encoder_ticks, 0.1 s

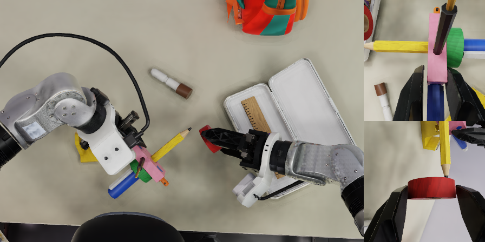R joints -61 -76 68 5 -35 -48 -17, 274 -82 89, 24 89 -38, 2 39 92, 46. L joints -84 62 -70 4 -24 -17 -69, 248 45 89, -20 -54 -82, -62 72 -32, 17. Camera 60 -42 913, 28 2 -96, 6 -100 0
1354,1183,2820,2110,1648,1505,1854,46,1092,2748,1252,2089,1778,1851,1259,17

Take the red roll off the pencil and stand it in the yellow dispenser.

1354,1183,2820,2110,1648,1505,1854,0,1118,2884,1296,2070,1650,1929,1289,0
